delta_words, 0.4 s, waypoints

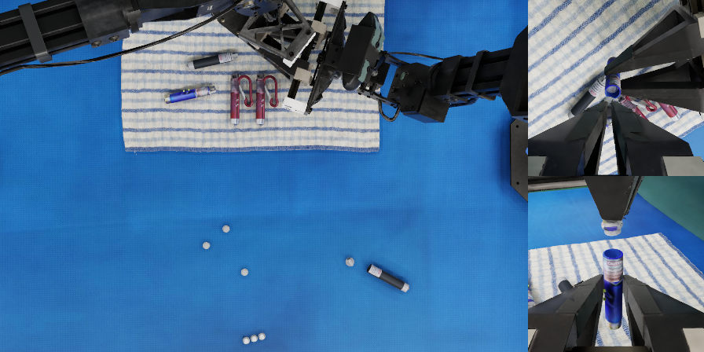R -2 793 179, -95 2 32, 32 -1 95, 12. L -8 737 185, 4 100 5, 79 0 -62, 1. Camera 860, 1 100 0, 100 -1 0

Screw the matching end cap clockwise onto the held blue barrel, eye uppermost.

R right 0 tipaway 0 close 12 L right 2 down 7 tipaway 0 close 1
